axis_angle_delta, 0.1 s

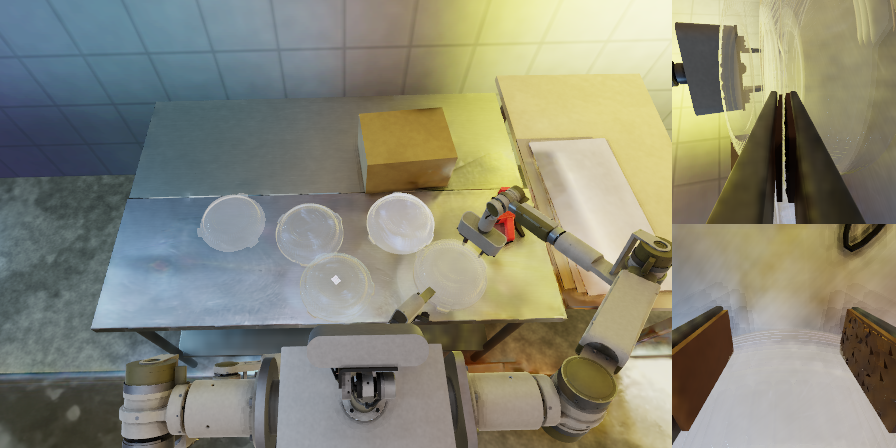R 544 -430 32, 7 -7 -99, -73 -68 0, 58. L 371 -249 82, 66 -72 -21, -14 16 -98, 1. Camera -94 34 1317, 51 0 -86, -2 -100 -2

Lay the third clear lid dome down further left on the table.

right gripper: 5.8
left position: -0.2 0.3 0.8; rotation: -0.52 0.62 0.59 0.2; gripper: 0.0
